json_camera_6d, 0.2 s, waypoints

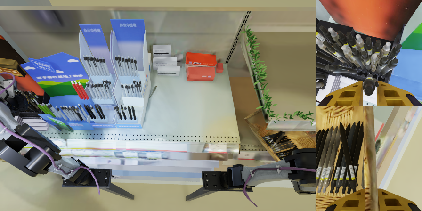R 648 305 917, 47 -9 88, 44 89 -15, 7. L -589 -17 833, -17 -17 97, 97 -20 14, 10. Camera 1033, -2 -48 -88
{"right": {"position": [0.648, 0.305, 0.917], "rotation": [0.766, -0.454, -0.454, 0.438, 0.887, -0.149], "gripper": 0.007}, "left": {"position": [-0.589, -0.017, 0.833], "rotation": [-0.172, -0.964, -0.201, 0.970, -0.202, 0.137], "gripper": 0.010}}

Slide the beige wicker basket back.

{"right": {"position": [0.628, 0.285, 0.925], "rotation": [0.777, -0.419, -0.470, 0.383, 0.907, -0.175], "gripper": 0.000}, "left": {"position": [-0.593, -0.014, 0.847], "rotation": [-0.190, -0.966, -0.177, 0.970, -0.212, 0.117], "gripper": 0.000}}
